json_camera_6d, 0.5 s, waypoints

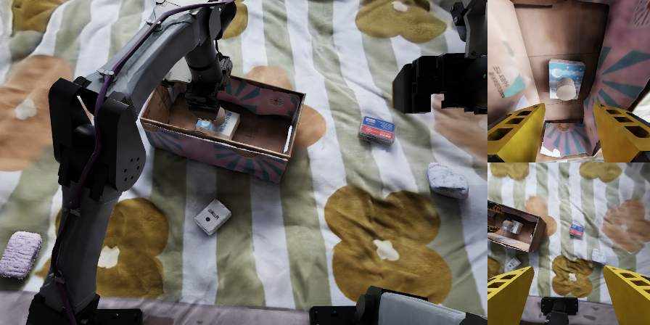R 269 -93 458, -2 -3 100, 100 -2 2, 93. L -61 -131 720, 10 41 90, 24 -89 38, 62. Camera 704, 3 -45 -89
{"right": {"position": [0.269, -0.093, 0.458], "rotation": [-0.020, -0.999, -0.034, 1.000, -0.020, 0.020], "gripper": 0.093}, "left": {"position": [-0.061, -0.131, 0.720], "rotation": [-0.966, -0.176, 0.190, 0.237, -0.894, 0.381], "gripper": 0.062}}

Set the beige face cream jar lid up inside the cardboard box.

{"right": {"position": [0.269, -0.093, 0.458], "rotation": [-0.020, -0.999, -0.034, 1.000, -0.020, 0.020], "gripper": 0.093}, "left": {"position": [-0.058, -0.110, 0.757], "rotation": [-0.969, -0.180, 0.167, 0.238, -0.859, 0.454], "gripper": 0.061}}
